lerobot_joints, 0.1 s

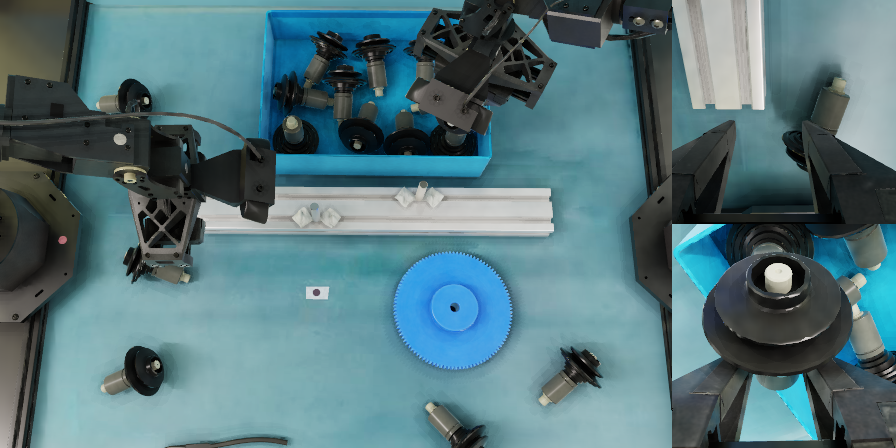R joints -29 8 16 0 68 -91, 180 -146 119, -1 -1 -100, 48 88 -1, 25. L joints 4 -10 39 -1 61 4, 19 197 111, 0 0 -100, -100 -1 0, 33. Camera -184 3 801, 27 3 -96, 1 -100 -2
{"right_j1.pos": -28.6, "right_j2.pos": 7.7, "right_j3.pos": 16.2, "right_j4.pos": 0.3, "right_j5.pos": 67.6, "right_j6.pos": -90.6, "right_grip.pos": 40, "left_j1.pos": 4.4, "left_j2.pos": -9.9, "left_j3.pos": 38.6, "left_j4.pos": -0.7, "left_j5.pos": 61.1, "left_j6.pos": 4.2, "left_grip.pos": 54}

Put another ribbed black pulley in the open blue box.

{"right_j1.pos": -33.0, "right_j2.pos": 17.5, "right_j3.pos": 3.3, "right_j4.pos": 0.4, "right_j5.pos": 69.6, "right_j6.pos": -91.0, "right_grip.pos": 0, "left_j1.pos": -5.0, "left_j2.pos": -16.4, "left_j3.pos": 46.9, "left_j4.pos": -0.6, "left_j5.pos": 59.2, "left_j6.pos": 11.1, "left_grip.pos": 55}
